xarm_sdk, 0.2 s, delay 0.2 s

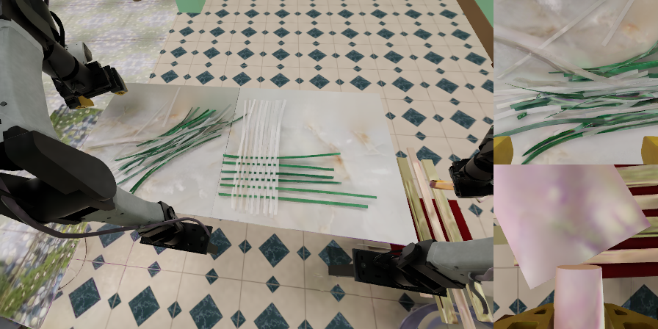R 253 -508 41, 11 -43 -90, -99 -4 -10, 23. L 276 489 285, 36 25 -90, 57 -82 0, 70. Camera -55 36 619, 46 14 -88, 16 -98 -7
right.set_servo_cartesian([252.5, -508.0, 41.2, -173.4, -25.4, -90.5])
right.set_gripper_position(205)
left.set_servo_cartesian([275.9, 489.3, 284.8, 179.9, -26.1, 34.6])
left.set_gripper_position(636)

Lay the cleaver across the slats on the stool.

right.set_servo_cartesian([211.2, -544.0, -15.9, -179.6, -28.3, -100.6])
right.set_gripper_position(0)
left.set_servo_cartesian([276.1, 489.0, 285.0, 179.9, -26.2, 34.5])
left.set_gripper_position(634)
